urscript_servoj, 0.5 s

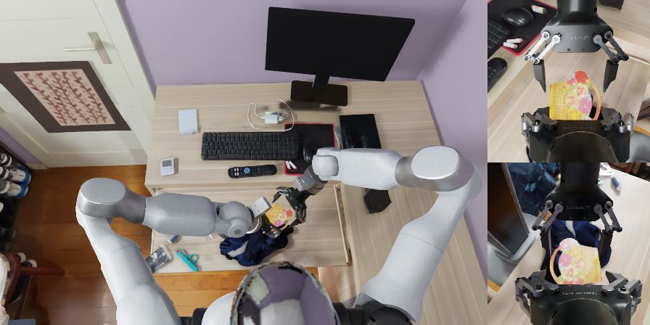R joints -139 -60 64 95 51 10 -41, 379 -87 134, -24 45 -86, 88 48 1, 102. L joints -16 -55 86 -117 -99 30 -30, 366 -64 128, 25 -46 -85, -88 -47 0, 89. Camera -9 42 1314, 46 0 -89, -4 -100 -1
servoj([-2.4250, -1.0470, 1.1240, 1.6498, 0.8880, 0.1701, -0.7226]) # right
rq_move(0) # right
servoj([-0.2821, -0.9663, 1.4983, -2.0400, -1.7290, 0.5195, -0.5196]) # left
rq_move(31) # left

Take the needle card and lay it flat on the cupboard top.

servoj([-2.4423, -1.0571, 1.1260, 1.6498, 0.8840, 0.1653, -0.7077]) # right
rq_move(28) # right
servoj([-0.3492, -0.9942, 1.5735, -2.0404, -1.7621, 0.4576, -0.5085]) # left
rq_move(46) # left
